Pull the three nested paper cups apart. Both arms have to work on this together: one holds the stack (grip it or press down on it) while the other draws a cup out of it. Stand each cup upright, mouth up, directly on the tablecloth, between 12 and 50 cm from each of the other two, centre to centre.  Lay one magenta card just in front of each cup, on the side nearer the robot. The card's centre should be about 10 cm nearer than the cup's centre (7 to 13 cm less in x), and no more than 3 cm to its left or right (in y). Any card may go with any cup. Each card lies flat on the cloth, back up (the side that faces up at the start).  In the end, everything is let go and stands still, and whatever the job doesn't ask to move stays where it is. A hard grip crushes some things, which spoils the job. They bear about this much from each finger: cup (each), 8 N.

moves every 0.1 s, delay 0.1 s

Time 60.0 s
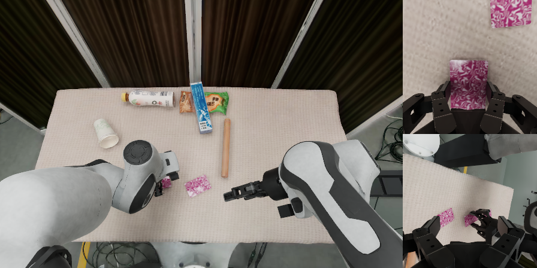C567 R522675274431571487430429487085e557566182 L461728296499600499530499404053e440573235

L502505496
L502505496
L501505498
L501504499
L500504500
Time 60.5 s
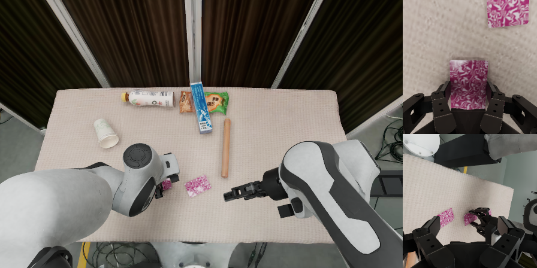C567 R522675274431571487430429487085e557566182 L462728295500600500530500405053e440573235

L500503500
L500504500
L501503500
L501503500
hold
hold
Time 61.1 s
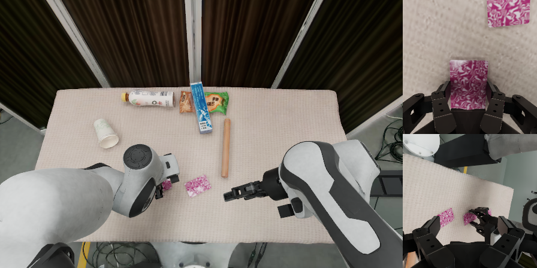C567 R522675274431571487430429487085e557566182 L462729295500600500530500405053e440574235

hold
hold
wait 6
R494501502495506503500 L500499501500500500533
R489503504490512505500 L500499500500500500533
R484504506485517508500 L500499500500500500532
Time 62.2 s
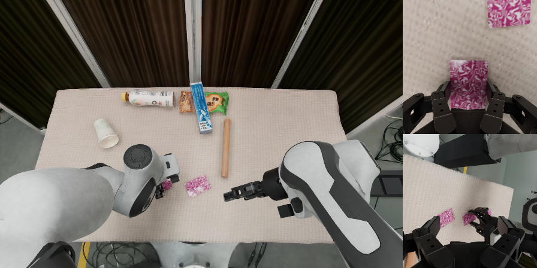C567 R522675274430570487430429489085e557565182 L462729295500600500530500405059e440574236

R481506509483520510500 L500500499500500500520
R481506511482521511500 L500488499500502500508
R481507512481522511500 L500477499500504500500
R483506513482521510500 L497463501500510501500
R485505513482520510500 L494450502500516502500
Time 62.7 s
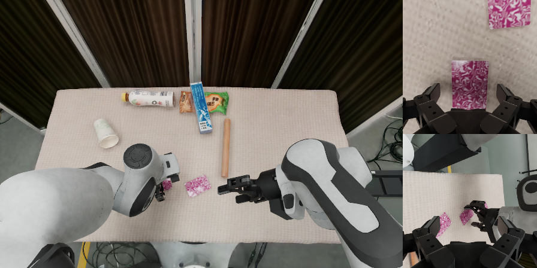C567 R516676276421561491438424519085e557565187 L462728296500600500529500404085e440573234

R488503511486516508500 L492449502500517502500
R488503512486516508500 L484450506500519502500
R488502512485517509500 L477453509500520501500
R489502511487515508500 L476462509499518501500
R490503511486515508500 L470471514499519501500
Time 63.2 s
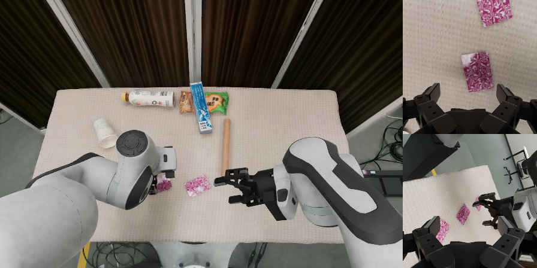C567 R513678279415553496451424543085e557565192 L459713300498600502507502400085e438568222

R491503512485516509500 L466478519499520502500
R491503512486515508500 L468485518499518502500
R492504513486515509500 L465490521498519502500
R492504513485516509500 L463495524498520502500
R493504513486515509500 L466498522498519503500
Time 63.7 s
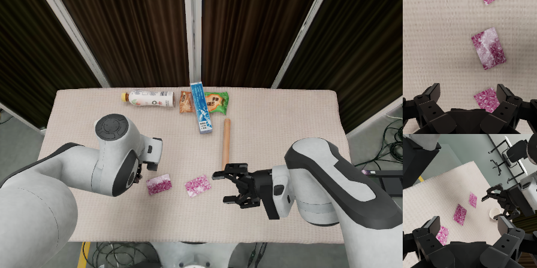C567 R510678282411546502464430561085e557565196 L449705308497600504485504401085e436567219

R494505513486515509500 L464502526498520503500
R495505514485516509500 L462505528498521503500
R496504513486515508500 L466506526497520503500
R496505513485515509500 L463507528498520503500
R497505514485516509500 L462506529498521503500
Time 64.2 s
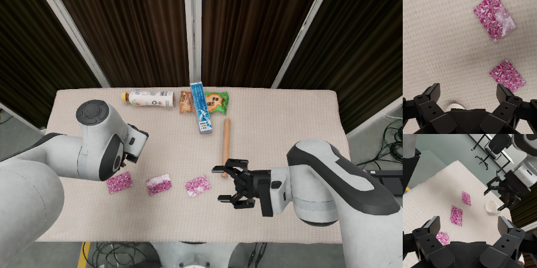C567 R509680285409539509481439577085e558565201 L438704318497600506462504407085e434569224

R497505513486515509500 L465505527498520503500
R498506514486515509500 L464505528498521503500
R498506514485515509500 L462505530498522503500
R499506514486514509500 L466504527498520503500
R500507514485514509500 L464504528498520503500
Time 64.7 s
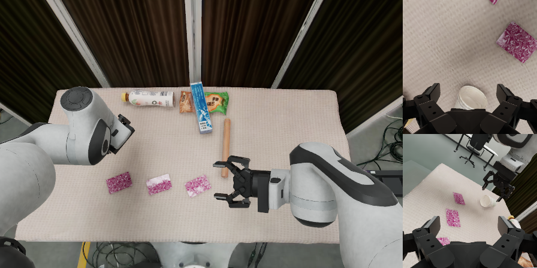C567 R508681289407533517499451587085e558566204 L426705329496600508441504419085e431572232

R500508515484515510500 L463504529498521503500
R500508514486514509500 L466504526498519503500
R501508513487514509500 L466504525497519503500
R501508512487513508500 L469504523497518503500
R502507511488512508500 L472503521497516502500
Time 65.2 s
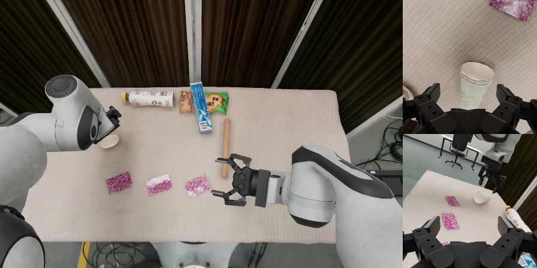C567 R508683292407528525515466593085e558567209 L415706339495599510424502434085e428575239

R502506510490511507500 L475503519498514502500
R502505509492509506500 L481503514498511501500
R503507511490511507500 L488502508498508501500
R503508512488513508500 L493502503498505500500
R504509512487514509500 L496501500498504500500
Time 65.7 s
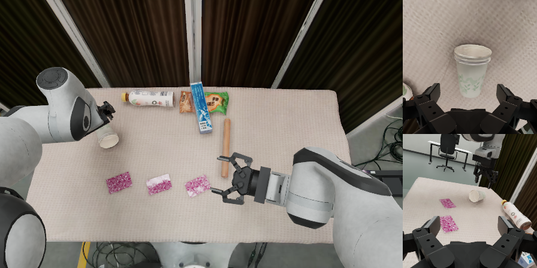C567 R509684295408525531526478594085e558567211 L408706345494599511417501444085e425578244

R504510511487513509500 L497500499498503500500
R504510511487512508500 L497500499498503500500
R505510511488512508500 L497500499498503500500
R505509511489512508500 L496500499498503500500
R504507509492509506500 L497500499
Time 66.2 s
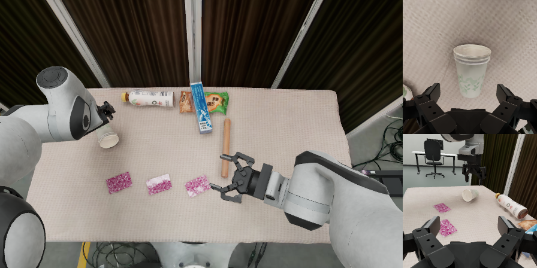C567 R510686298411522539538493592085e559568214 L408706345494599510416500446085e425578244

R503506506494507504500 L498500500
R502505505496505503500
R502504505497505502500
R502503505498504502500
R502503505498504502500
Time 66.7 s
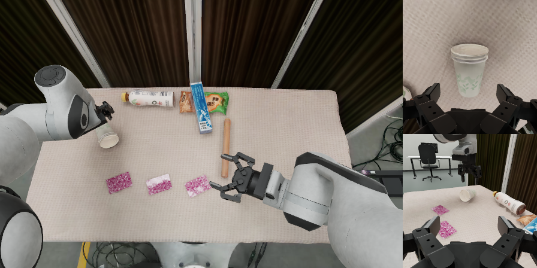C567 R510687299412522541542498591085e559569216 L407706345495599509415500447085e424578244

R501504503498503502500
R500503501
R498502500
R498501500
R498499500
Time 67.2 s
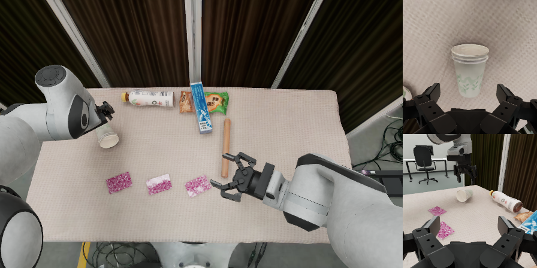C567 R511688300413521544545501589085e559569217 L407706345495599509415500447085e424578244

R499499500
hold
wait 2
L500509499
L499519498
L499529498
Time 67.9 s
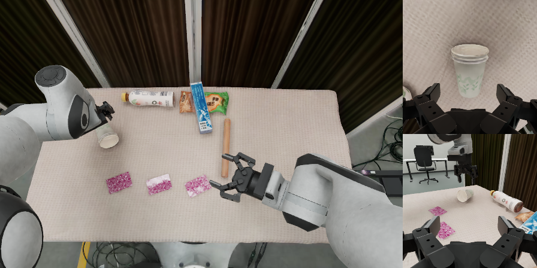C567 R511688300412521544545501589085e559569217 L407707345495600508415500447085e424579245

L498535499
L497537502
L496536503
L496525504
L496520505
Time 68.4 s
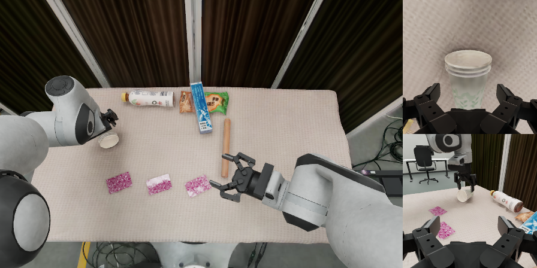C567 R511688300412521544545501589085e559569217 L407719343495600507415499448085e422583250

L497516507
L497515507503499501500
L497513506503499501500
L497513506503499501500
L496512506502498501500
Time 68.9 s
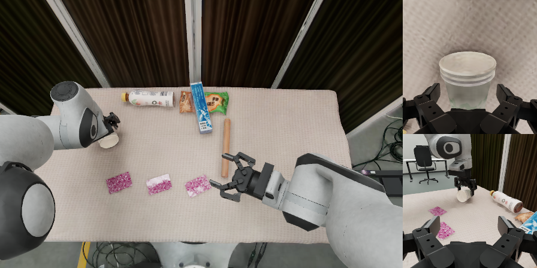C567 R511688300412521544545501589085e559569217 L407724344495600507414499448085e422586254

L496511506502498501500
L496511506502498501500
L497511506503498501500
L498509506503498501500
L498506505503498501500
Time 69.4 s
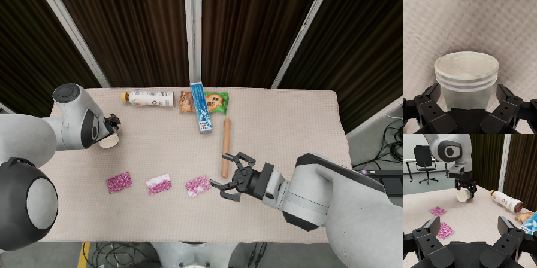C567 R511688300412521544545501589085e559569217 L406728344495600506414499448085e421588256

L498504505503498501500
L498502505503498501500
L498501505503498501500
L498501504503498501500
L498502503
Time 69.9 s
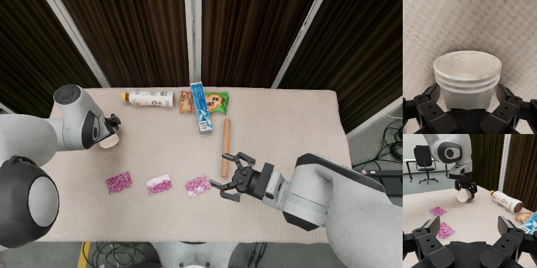C567 R511688300412521544545501589085e559569217 L406729345495600507415500448085e421589256

L499502501
hold
hold
hold
hold
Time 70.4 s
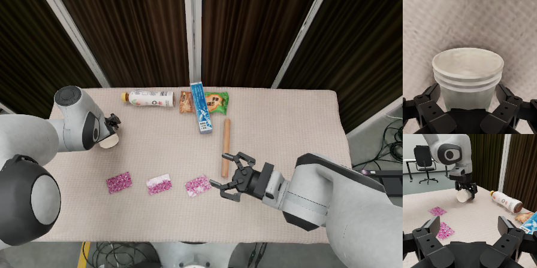C567 R511688300412521544545501589085e559569217 L406729346495599509415500447085e421589257

hold
hold
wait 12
L500498500500500500470
L500498499500500500470
L500498499500500500473
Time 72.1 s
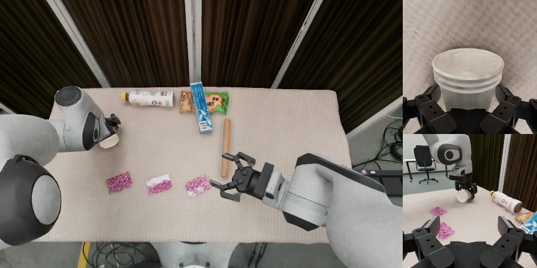C567 R511688300412521544545501589085e559569217 L406730345494599509415500447075e421589257

L500498499500500500488
L500499499
L500499499
hold
hold
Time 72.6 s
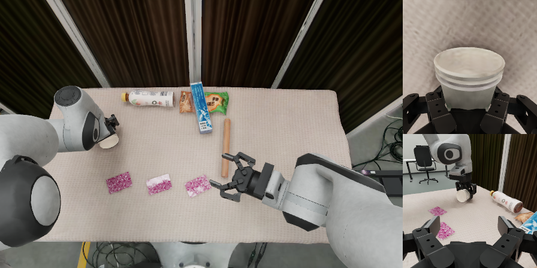C567 R511688300412521544545501589085e559569217 L406729345494599509415500447055e421589257

hold
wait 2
L500494501
L500487501499500499500
L501480501496496493500
L502474499492492486500
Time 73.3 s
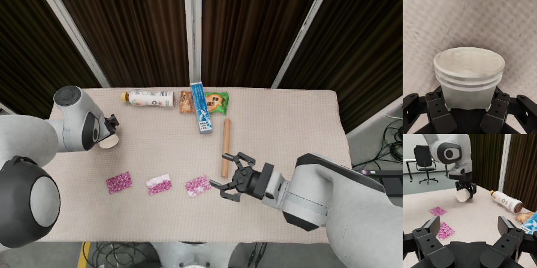C567 R511688300412521544545501589085e559569217 L406728345494599509416500447055e421588256

L503471499490488480500
L504470502490487477500
L506471502490487476500
L510474501490488475500
L516476500490488475500
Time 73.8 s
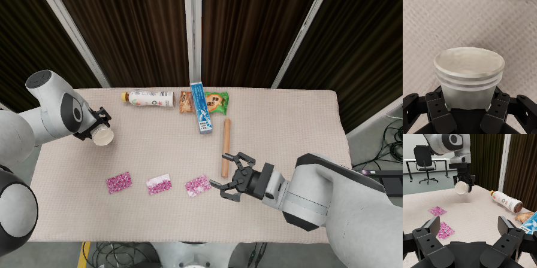C567 R511688300413521544545501589085e559569217 L405718343514599497427508432055e416586252

L519477499491488474500
L521480498491488474500
L522482497491488474500
R489500502 L523486496491487474500
R478501504 L525489496492486474500
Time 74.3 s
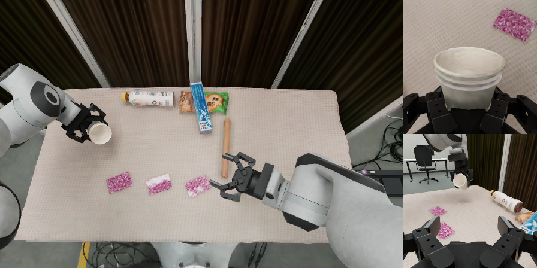C567 R510688300412521544545501589085e558569217 L409710338541591488443515419055e411586250

R465501507 L524493498492487475500
R455501512 L523496499493488477500
R448502515 L521497501494489479500
R446503517 L521498502494489480500
R446505518 L521497502494490480500
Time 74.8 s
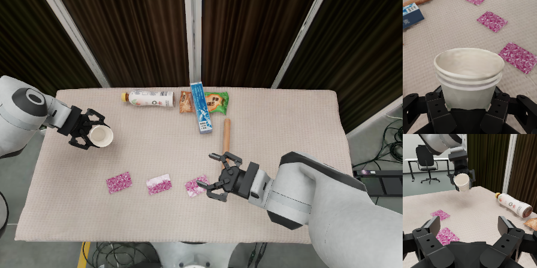C567 R498687300412521542543501590085e555569217 L415708332562577487460517410055e406587249

R446508519 L520497501494490480500
R459510517 L517497504496492484500
R459513518 L516497503496492484500
R457514519499503500500 L517496502496491483500
R451514520499503500500 L519496500495490481500
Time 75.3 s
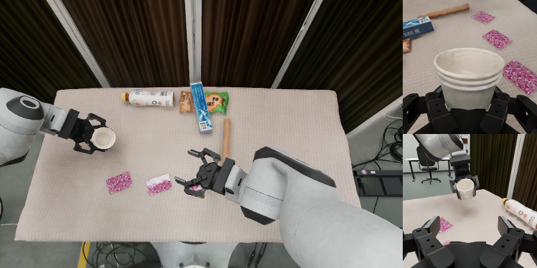C567 R483686302412521542543500590085e551570219 L419708329574566488471515405055e403589250

R457513517 L516496502497491484500
R455513517 L515497502497491484500
R453513518 L516496502496490483500
R449513519500503501500 L518495501496490482500
R457513516 L515495503497492484500
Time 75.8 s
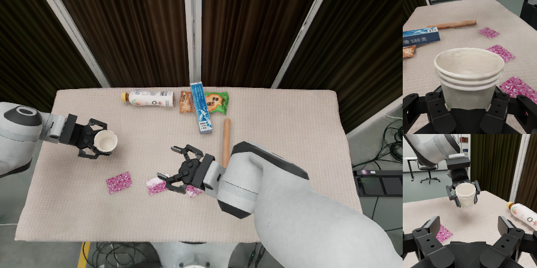C567 R469687306412522542543500590085e547572223 L423708325584554491482511402055e399591250

R454514516 L515495503497491484500
R453515518499503501500 L515494503496490483500
R448514519499503501500 L517494502496489482500
R456514517499503501500 L514494503497491484500
R454515518498502501500e485522531 L514494503497490483500
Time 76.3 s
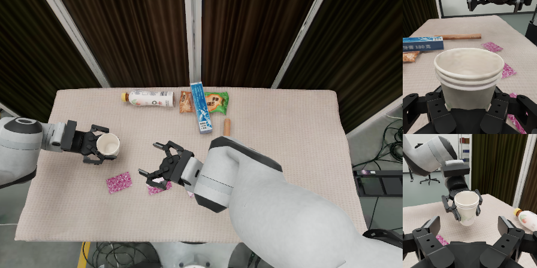C567 R455687309412521542543499590085e542575228 L427709322591542496493506400055e396593250

R456515519498503501500e485523531 L514493503496490482500
R456514521499503501500 L514493503496489482500
R464513519499504501500 L511494505498491485500
R469514519499504501500 L508494508500493489500
R473514517498504501500 L505492511501495491500
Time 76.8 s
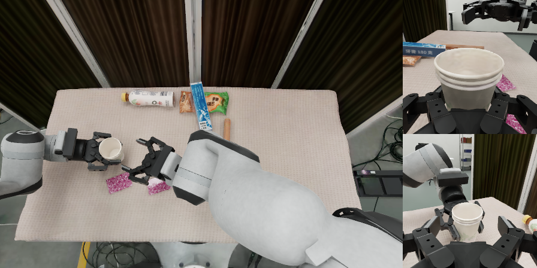C567 R442687312412521542542499591085e539579234 L430709318595530501502499400055e393595249

R474514515498503501500 L504491513502496493500
R475513513498503501500 L504491514502496493500
R477513511498503501500 L503491514502496493500
R478513510498503501500 L502494512502497495500
R479513510498503501500 L500497508502498496500
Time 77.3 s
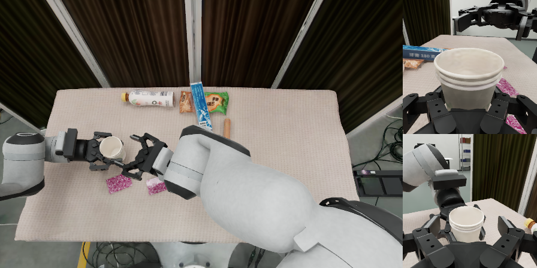C567 R437688316412521542543499590085e537582237 L431708319597526504505499400055e392595249

R480513509499503501500 L499500506
R480513509499503501500 L499501504
R483513508498503500500 L499501502
R486513507498503500500
R488513506498503501500
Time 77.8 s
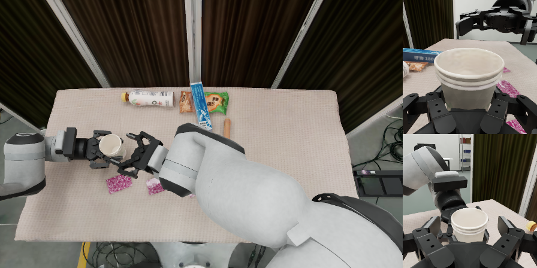C567 R434688317412521542543499590085e535583238 L431707321597522506506499400055e391597250

R489512505498503501500
R489513504498503501500
R489512504498503501500
R490512503
R492509503
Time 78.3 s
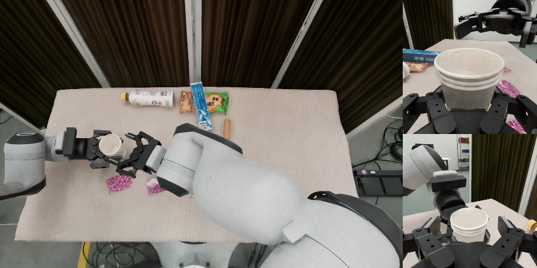C567 R432689318412521543544500590085e535585239 L431707322597522506506500400055e391597250

R497505503
R500501503
R503497502
R503496501
R502496499
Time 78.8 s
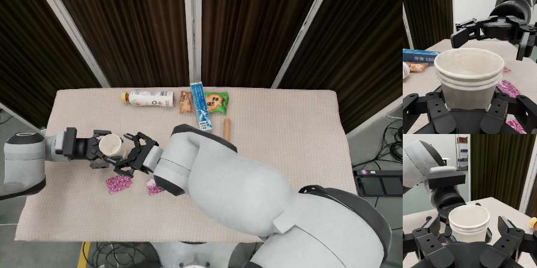C567 R430692319413521544545501589085e533587242 L431707322597522506506500400055e391597250

R502497498
R501497497
R501497497
R502497497
R502497498
R502498498
R502499498
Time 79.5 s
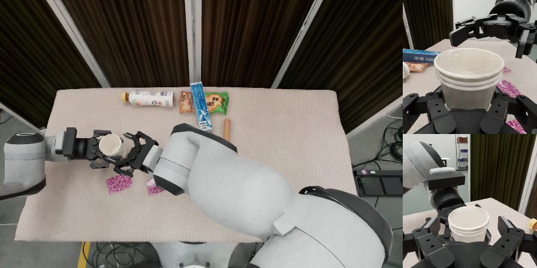C567 R430691319413521544545500589085e533587241 L431707322597522506506500400055e391597250

R502501497
R502501498
hold
hold
hold
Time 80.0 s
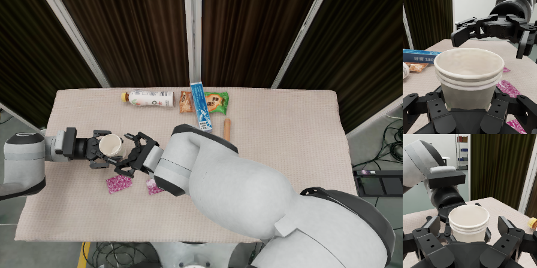C567 R431691319413522544545500589085e533586241 L431707321597522506506500400055e391597249

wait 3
R493499503500500500500
R486499506501500499500
R478499510501500497500
R473501513502500496500
R476503514501500496500
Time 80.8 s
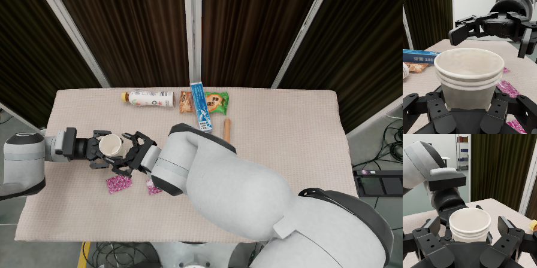C567 R429690319413522544545500589085e532586240 L431707321597522506506500400055e391597249

R478508514501500497500
R481513515
R486515514
R487515514
R487514514
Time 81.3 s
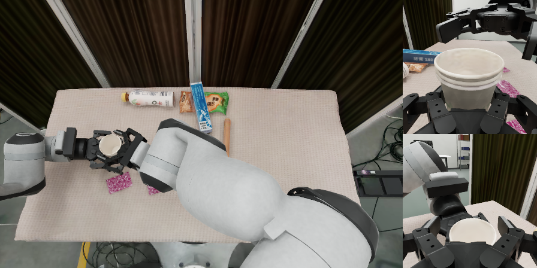C567 R423688321413523543544498590085e530588241 L431707321597523506506500400055e391597249

R486513513
R485512513
R485512513
R485512513
R487512512
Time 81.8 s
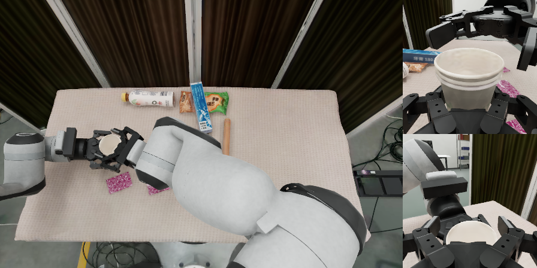C567 R420689322413523543544499590085e528590243 L431707321597523506506500400055e391597249

R490512511
R493511510
R494511509
R495510508
R495509507
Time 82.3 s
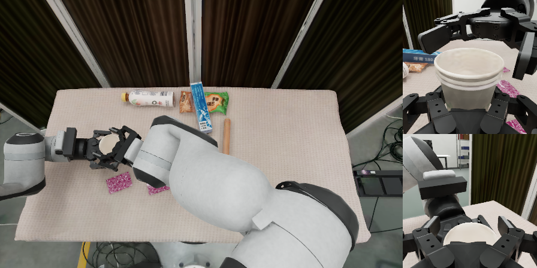C567 R418690324413524544544499590085e527592244 L431707321597523506506500400055e391597249

R496507505
R498504503
hold
hold
R501497499
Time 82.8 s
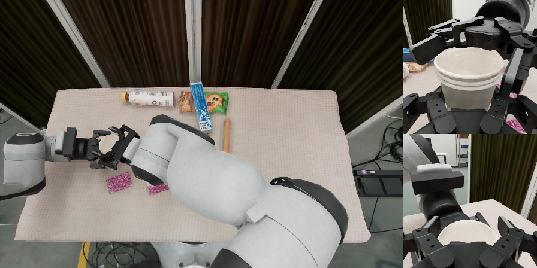C567 R417693326414524544545497589085e526594246 L431707321597523506506500400055e391597249

R501497498
R501497498
R501497498
R501497498
R501497498
R501497498
R501498498
R501498498
R501499498
R502500498
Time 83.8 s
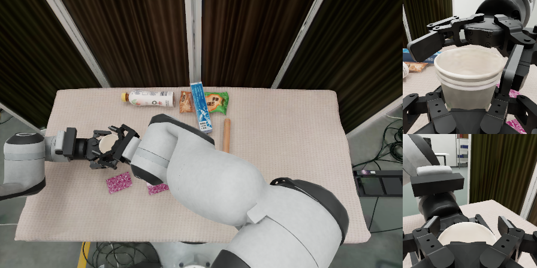C567 R417692326414524544545497589085e526594246 L431707321597523506506500400055e391597249

R502501498
R502501498
R501500498
hold
R500499500
R500500500
